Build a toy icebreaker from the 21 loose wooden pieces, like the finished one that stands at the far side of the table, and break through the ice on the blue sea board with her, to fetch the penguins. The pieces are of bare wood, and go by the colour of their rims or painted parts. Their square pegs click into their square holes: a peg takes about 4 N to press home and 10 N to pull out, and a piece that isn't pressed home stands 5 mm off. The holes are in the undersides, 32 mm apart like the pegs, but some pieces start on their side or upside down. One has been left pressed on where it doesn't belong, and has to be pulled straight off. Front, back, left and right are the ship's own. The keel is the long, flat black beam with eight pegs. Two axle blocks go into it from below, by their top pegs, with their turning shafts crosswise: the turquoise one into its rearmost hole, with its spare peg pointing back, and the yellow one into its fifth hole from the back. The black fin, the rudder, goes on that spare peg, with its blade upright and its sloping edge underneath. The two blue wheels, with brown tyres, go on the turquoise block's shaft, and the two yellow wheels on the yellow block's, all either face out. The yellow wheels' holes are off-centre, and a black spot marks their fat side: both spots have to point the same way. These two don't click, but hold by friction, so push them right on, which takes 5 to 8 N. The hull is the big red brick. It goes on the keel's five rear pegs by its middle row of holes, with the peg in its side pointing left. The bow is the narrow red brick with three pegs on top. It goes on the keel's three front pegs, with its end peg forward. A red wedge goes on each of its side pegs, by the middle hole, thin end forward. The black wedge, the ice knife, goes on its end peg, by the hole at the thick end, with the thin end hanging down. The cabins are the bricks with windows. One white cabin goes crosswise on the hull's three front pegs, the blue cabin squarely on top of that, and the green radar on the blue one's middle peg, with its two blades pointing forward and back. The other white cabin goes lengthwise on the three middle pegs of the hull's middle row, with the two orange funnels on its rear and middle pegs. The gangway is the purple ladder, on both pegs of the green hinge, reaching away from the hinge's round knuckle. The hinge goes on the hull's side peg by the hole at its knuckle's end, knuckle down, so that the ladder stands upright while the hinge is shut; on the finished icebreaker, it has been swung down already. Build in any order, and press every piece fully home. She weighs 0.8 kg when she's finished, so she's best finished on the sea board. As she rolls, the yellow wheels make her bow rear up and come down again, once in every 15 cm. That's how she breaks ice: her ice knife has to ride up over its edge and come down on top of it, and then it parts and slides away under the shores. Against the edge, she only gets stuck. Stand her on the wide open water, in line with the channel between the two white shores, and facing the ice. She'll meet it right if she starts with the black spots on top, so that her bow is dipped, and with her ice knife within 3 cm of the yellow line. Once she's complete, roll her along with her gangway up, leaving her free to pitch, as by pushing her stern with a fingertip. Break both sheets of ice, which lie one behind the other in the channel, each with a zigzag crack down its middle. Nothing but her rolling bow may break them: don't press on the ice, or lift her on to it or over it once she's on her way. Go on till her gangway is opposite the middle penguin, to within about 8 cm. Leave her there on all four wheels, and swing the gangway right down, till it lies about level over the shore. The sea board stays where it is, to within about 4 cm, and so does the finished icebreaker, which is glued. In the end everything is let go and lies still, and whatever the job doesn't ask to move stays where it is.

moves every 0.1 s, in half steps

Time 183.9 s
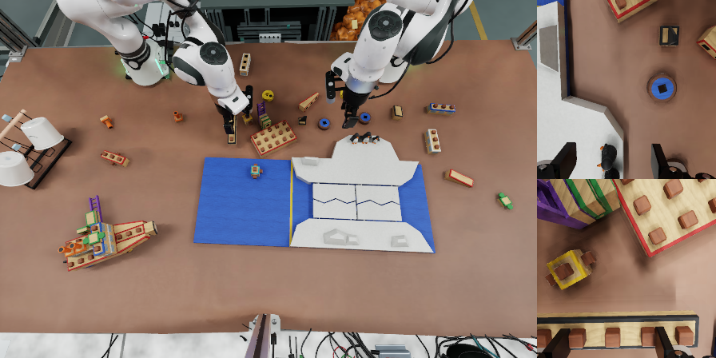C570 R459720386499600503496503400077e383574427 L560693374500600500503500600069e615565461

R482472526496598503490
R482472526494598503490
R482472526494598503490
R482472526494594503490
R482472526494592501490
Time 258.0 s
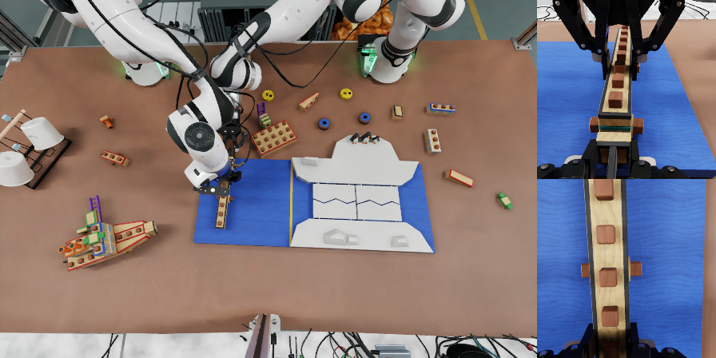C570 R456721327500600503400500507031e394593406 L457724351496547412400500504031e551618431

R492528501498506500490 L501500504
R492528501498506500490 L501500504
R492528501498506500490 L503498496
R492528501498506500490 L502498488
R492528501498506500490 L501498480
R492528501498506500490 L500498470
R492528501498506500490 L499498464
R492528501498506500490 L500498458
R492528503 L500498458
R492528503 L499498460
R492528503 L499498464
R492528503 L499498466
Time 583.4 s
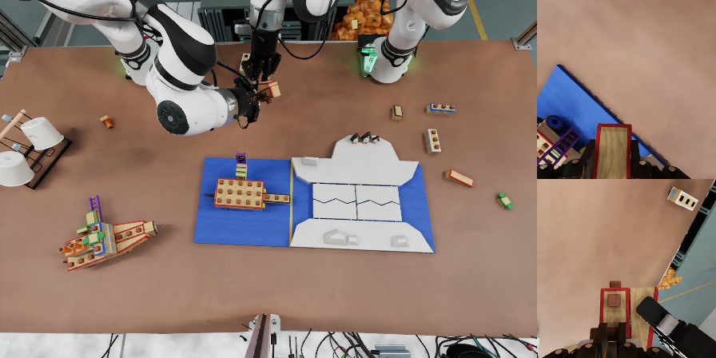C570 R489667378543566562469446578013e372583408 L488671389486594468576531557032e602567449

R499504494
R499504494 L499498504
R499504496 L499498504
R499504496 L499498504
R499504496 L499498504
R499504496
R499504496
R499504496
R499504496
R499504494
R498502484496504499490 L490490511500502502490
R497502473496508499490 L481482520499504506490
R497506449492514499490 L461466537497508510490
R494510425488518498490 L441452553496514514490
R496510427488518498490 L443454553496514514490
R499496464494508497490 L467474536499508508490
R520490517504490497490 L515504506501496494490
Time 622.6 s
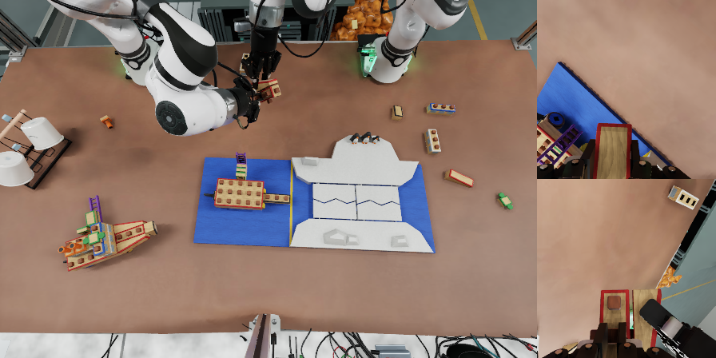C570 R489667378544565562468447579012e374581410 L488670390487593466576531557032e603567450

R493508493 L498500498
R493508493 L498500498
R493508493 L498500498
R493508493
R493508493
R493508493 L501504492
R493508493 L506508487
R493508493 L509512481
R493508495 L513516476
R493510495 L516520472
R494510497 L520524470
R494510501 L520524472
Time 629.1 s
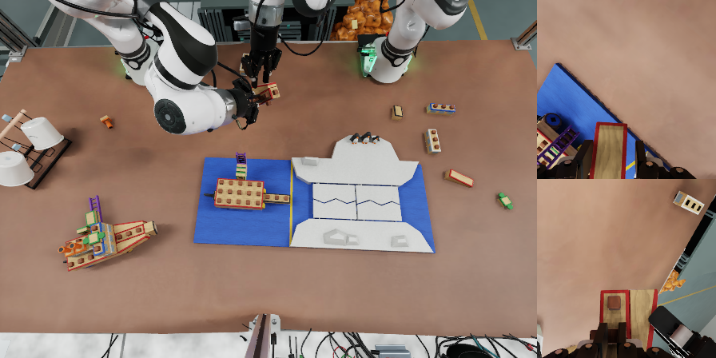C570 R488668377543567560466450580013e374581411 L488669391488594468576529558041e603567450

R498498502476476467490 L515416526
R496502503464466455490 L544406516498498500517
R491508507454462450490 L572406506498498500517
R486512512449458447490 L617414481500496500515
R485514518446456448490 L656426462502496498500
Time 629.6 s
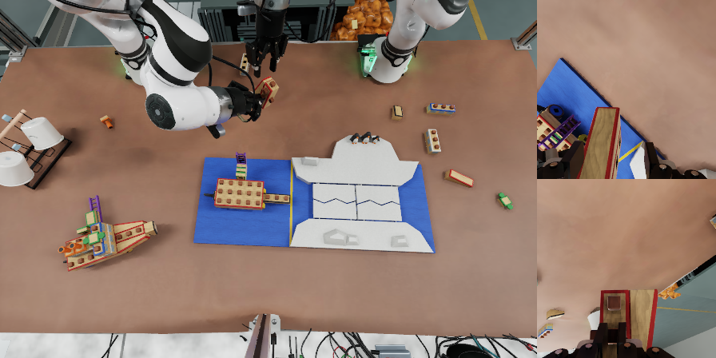C570 R489666375551566555438484577013e371579413 L495658391488594469574529560058e612565454

R483514518442456450490 L687438444504494499500
R479516521440454452490 L704444436504492499500
R476518525438452453490 L713454429506488501500
R476518525438452453490 L711462429508488501500
R480518517437456457490 L699468432510488501500
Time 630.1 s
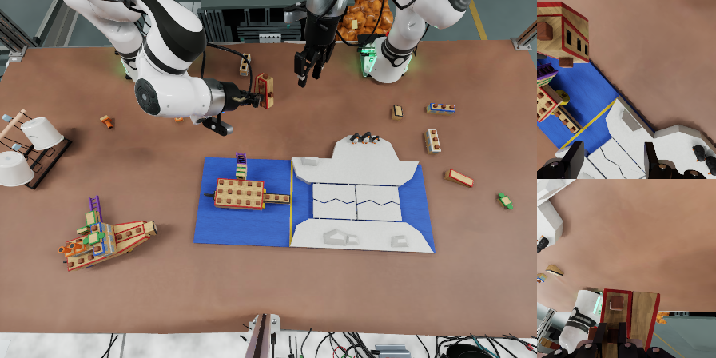C570 R489665376559566547421534551013e369574420 L528651377491596473570525567057e631565462

R480520513439458460490 L689472432510486501500
R480520512446466469490 L681476431510486501500
R483520510451472473490e516476565 L675480428512486502500
R483518508462480483490 L676482433512486502500
R485518506471486488490 L678484437512486502500
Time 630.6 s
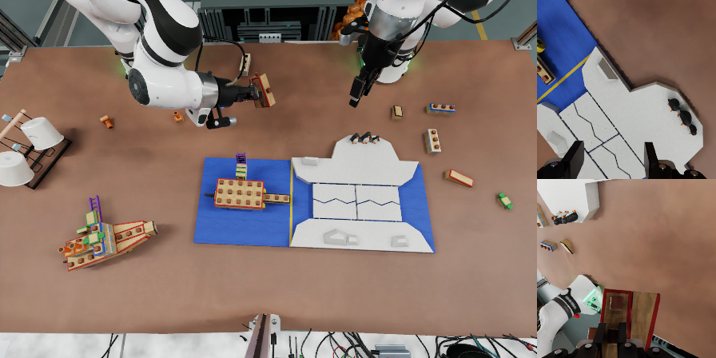C570 R488665377564564541424561522013e369571427 L557650362493598479563521575057e641567466

R485516506480492495490 L680482449510486499500e533514537
R487516504488498498490 L683480460510488499500e531514540
R488516502492500501490 L687476474510488499500
R490516503494502501490 L688474483510488499500
R490514503 L676472495508488499500
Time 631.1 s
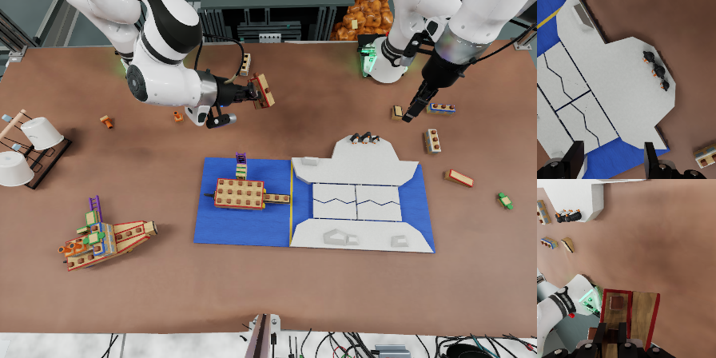C570 R488666377565565539425565515013e370570429 L591652352495599487555514582057e645568469

R491512505 L663472502506488499500
R494508503 L634472508504490497500
R496504501 L612472509503494494500
L603472498503494494500
L607474488503494492500
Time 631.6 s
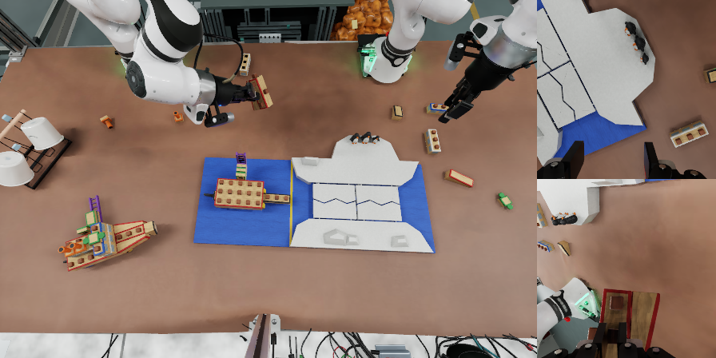C570 R486667378564567537425564514013e371569432 L615651351494599492548510587057e648570473

L633486471505492493500
L659500459507490491500
L666530451510490489500
L662556449510490487500
L642578450508492487500
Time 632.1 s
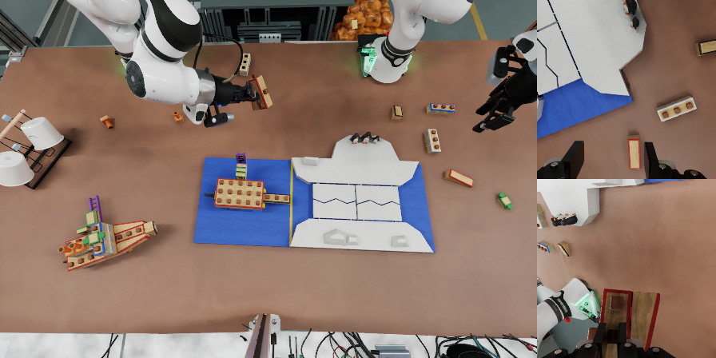C570 R486667378564567537425564514013e371569432 L640657346493600496542507591057e647569468

L622592450506494487500
L603598455506496487500
L586600459505498491500
L571604463503498492500
L563606466503500492500
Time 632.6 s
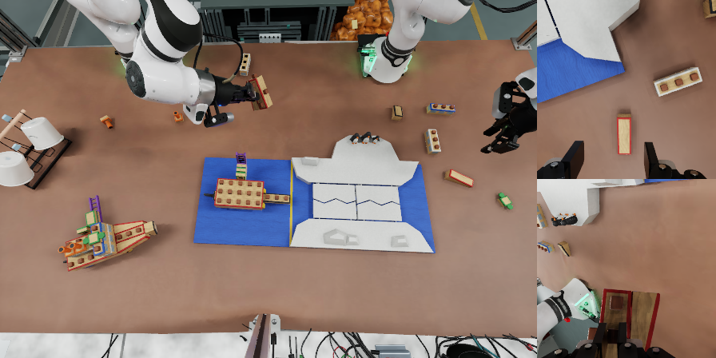C570 R486667378564567537425564514013e371569432 L656677340497600498538503592057e639567453

L561608470503500494500
L558612471503500494500
L562614472503500492500
L566616474504502488500
L568612475504502488500e421548362
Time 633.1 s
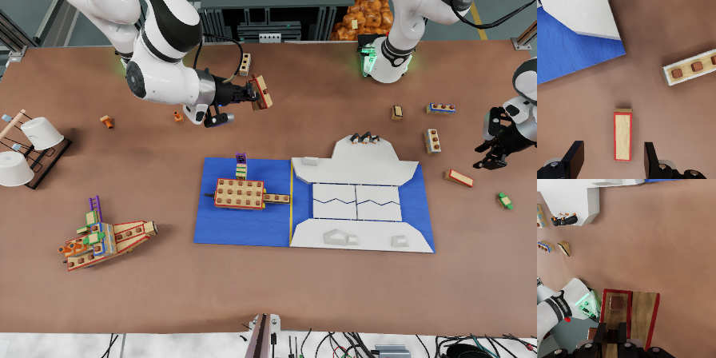C570 R486667378564567537425564515013e371569432 L664698337496600498537503593057e625569432

R504498501 L568604477506502489500e446554374
R502498500 L554580477505502493500
L541558477
L525528477
L513506478
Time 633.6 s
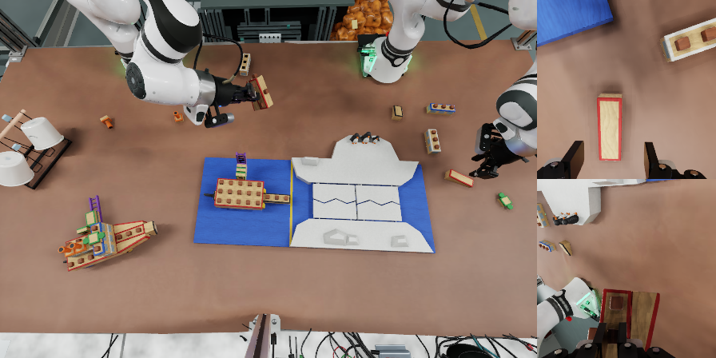C570 R486667378565566538425565515013e370570432 L672712336500600501536499593057e619576416

L507494481
L502490482
L502492486
L502492486
L501494490
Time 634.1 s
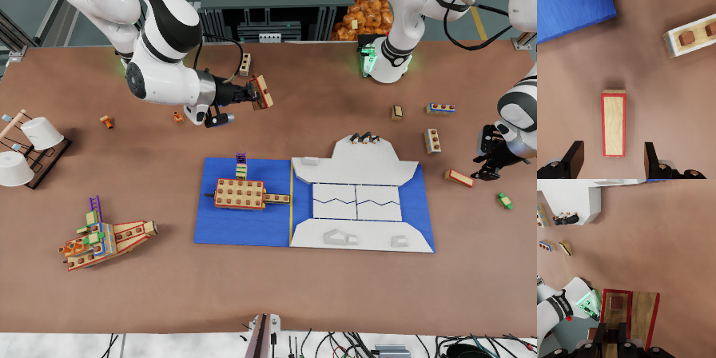C570 R486667378565566538425565515013e370570432 L673712334501600500537499593057e619576416

L501496494
hold
hold
L496500501
L496500501
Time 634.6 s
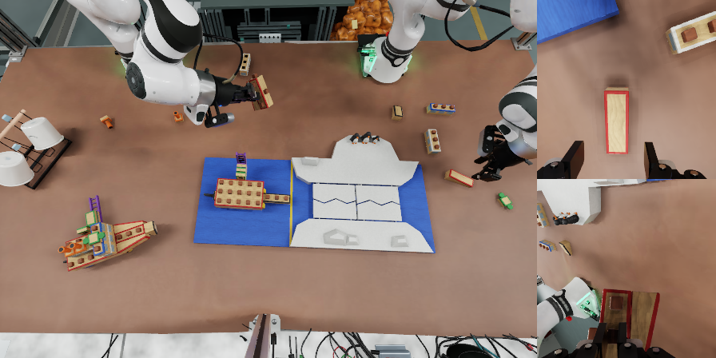C570 R486667378565566538425565515013e370570432 L673711333500600500538500593057e619576415

hold
hold
hold
hold
hold
L500516500
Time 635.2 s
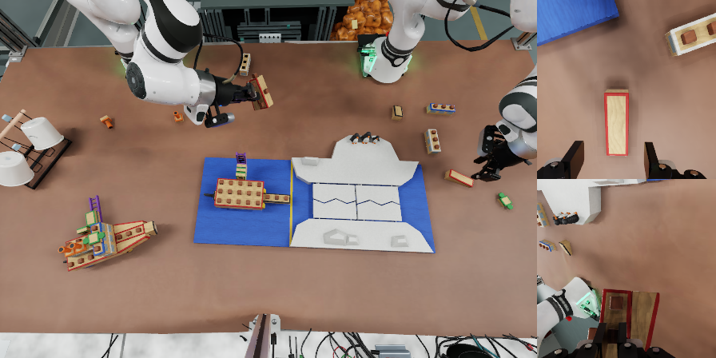C570 R486667378565566538425565515013e370570432 L673711334500600500538500593057e619577415

L498534500
L496556501
L500570502
L506570499e509526461
L510564497499500492500e515524466
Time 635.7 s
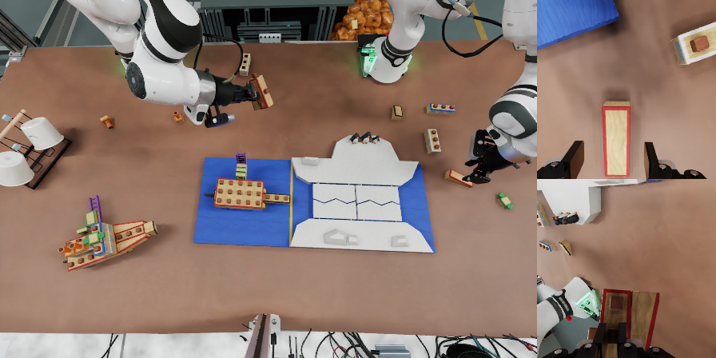C570 R486667378565566538425565515013e370570432 L670720334498600501538500593057e619580411

L513552496497500494500
L513538496497498496500
L513530496
L511520493
L509520493497500494500e515508490
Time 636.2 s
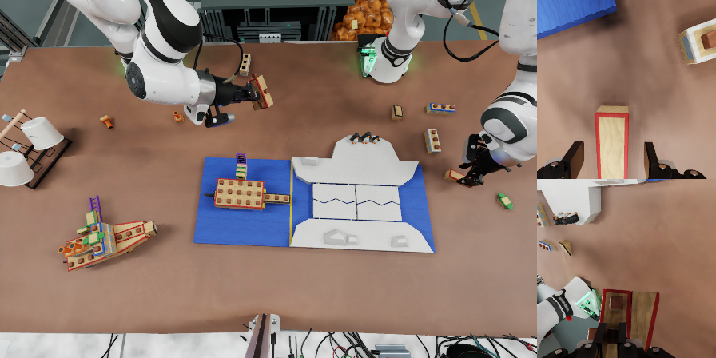C570 R486667378565566538425565515013e370570432 L671726334497600501537500593057e621582407

L509522493497502494500e519508490
L509524493499502494500
L512524498499500494500
L514516498499500492500
L514512498499500492500
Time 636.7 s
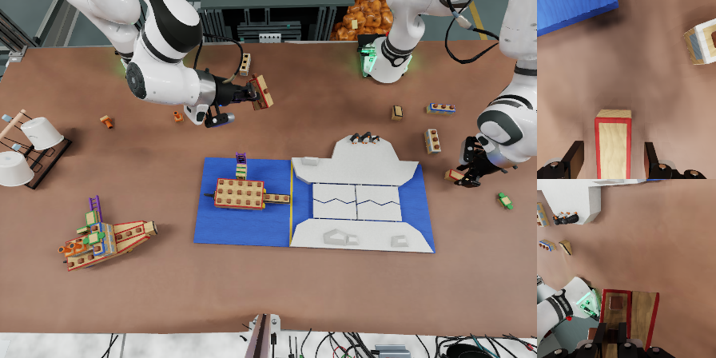C570 R486667378565566538425565515013e370570432 L670730334497600500537501593057e624583406

L513508496499502492500
L513504496499502494500
L513504496499500494500
L513504496499500494500
L510504497501500494500
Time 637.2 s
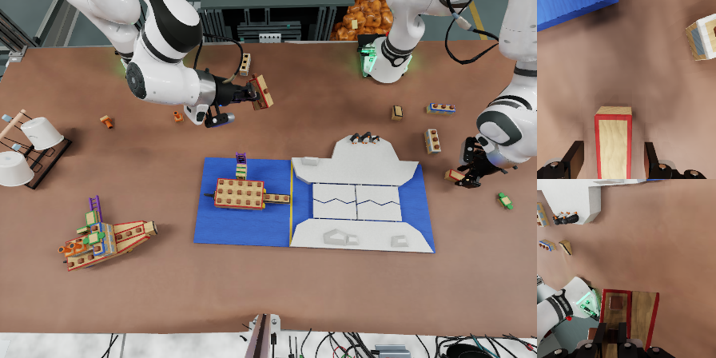C570 R486667378565566538425565515013e370570432 L671730334498600500537501593057e624583406

L506504501
hold
hold
hold
hold
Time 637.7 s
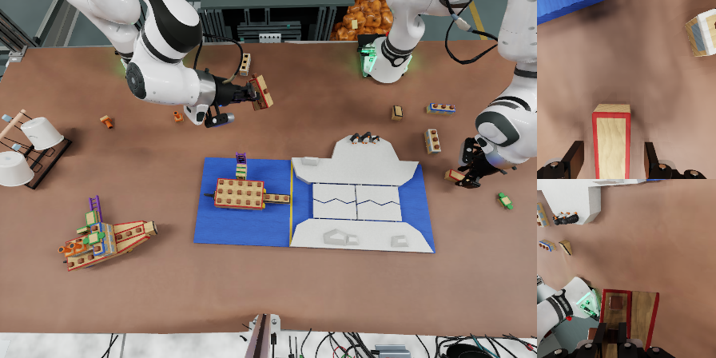C570 R486667378565566538425565515013e370570432 L672731334500600500537500593057e624584405

hold
L500498500500500500460
L500498500500500500460
L500498500500502500460
L500498500500500500461
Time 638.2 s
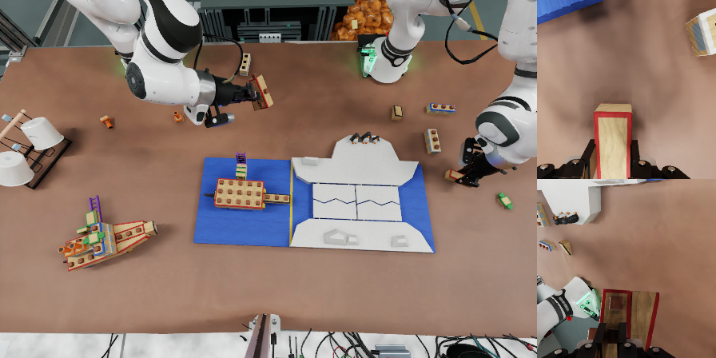C570 R486667378565566538425565515013e370570432 L672731334500600500537500593031e624584405

L500498500500500500468
L500498500500500500468
L500498500500500500468
L500498500
L500498500
L500500502
L500500502
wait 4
L498482502
L498466502
L475438509499488504490
L448414515501478508490
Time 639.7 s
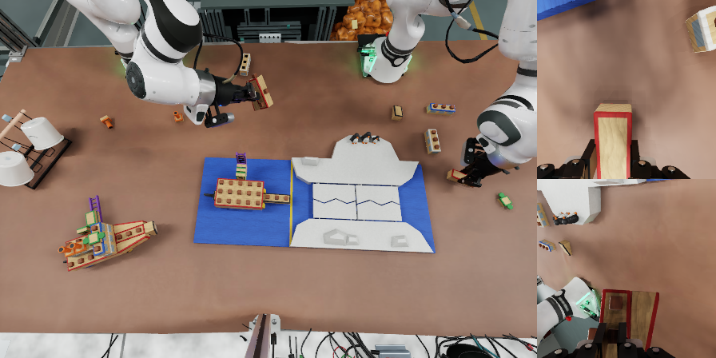C570 R486667378565567538425564515013e371570432 L672728333502600500534499594031e623582407

L393400534504456519490
L350398553505440525490e507418630
L321402571506428529490e517418646
L310404580508424531490
L307406583512422534490
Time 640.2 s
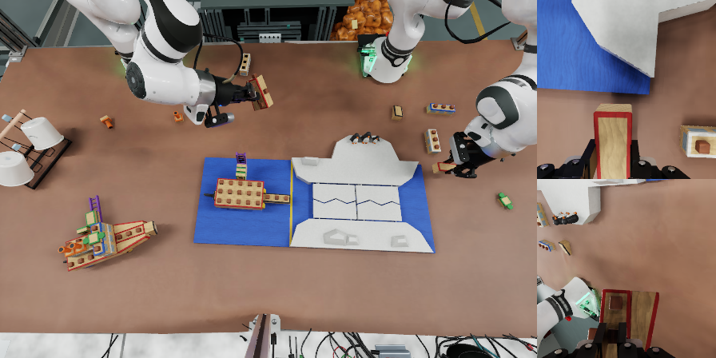C570 R486667378564567538425564515013e371570432 L651714337492600503499497600031e621573421

L309406584514422532490
L314406582518422531490
L316408580520422531490
L318410577522424529490
L323410575525426527490
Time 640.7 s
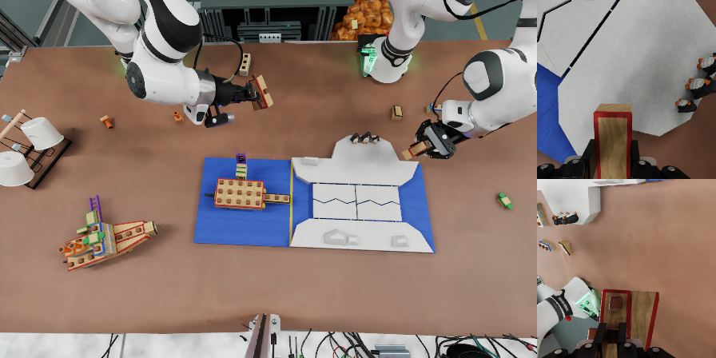C570 R486667378564567538425564515013e371570432 L618700347475597505450482585031e627566442

L321414573529426528490
L317416573531426528490
L313422572535426529490
L311426574536424529490
L321434571537428527490
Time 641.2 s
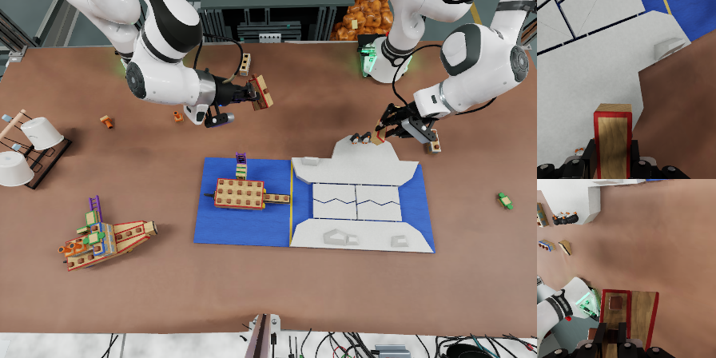C570 R486667378564567538425564515013e371570432 L586687357459591508421460546031e630565454

L334440567537434525490
L347446560535440525490
L356452551535442523490
L348452552540440521490
L335450555543436522490
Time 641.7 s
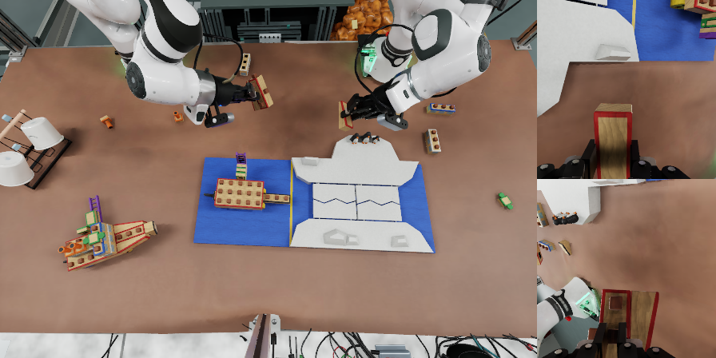C570 R486667378564567538425564515013e371570432 L553678368443581511418443495031e629564457

L324448563550434521490
L321448569554434521490
L329450574556436520490
L337452573556438520490e474498511
L360458566552448517490
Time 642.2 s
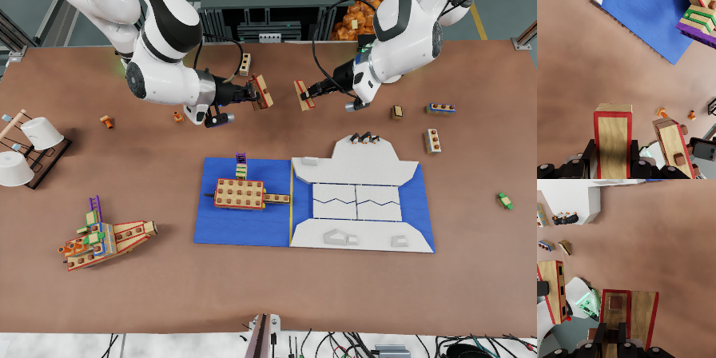C570 R486667378564567538425564515013e371570432 L521670382429570512437446444031e626564458

L381464557547454514490
L413474535535466511490
L433480519525474509490
L457488504515484506490
L471494494507490505490
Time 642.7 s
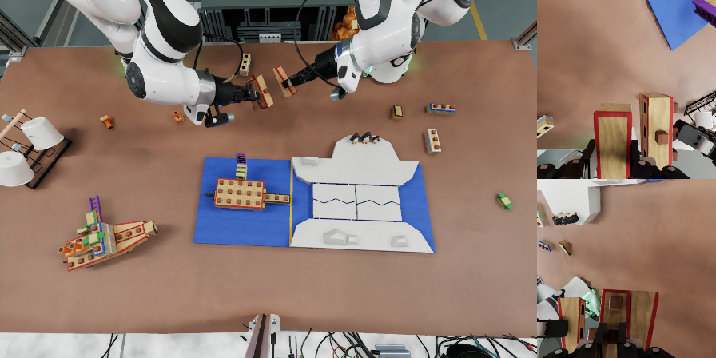C570 R486667378564567538425564515013e371570432 L509666390424564513451457425031e624564459

L479496491504494503490
L481496491501494504490
L483496492
L483496492
L487498494
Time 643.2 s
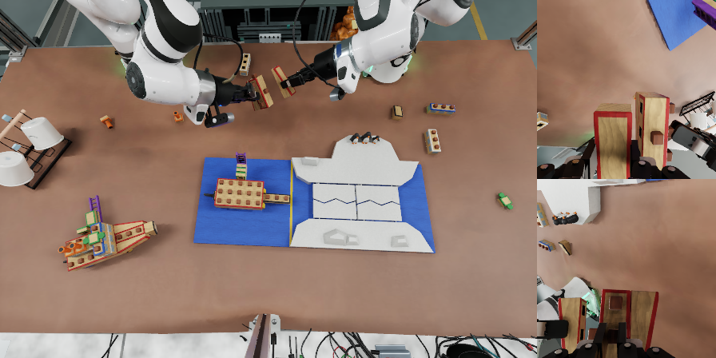C570 R486667378564567538425564515013e371570432 L507665389423563512454457422031e623564459

L488500496
L494500497
hold
hold
hold
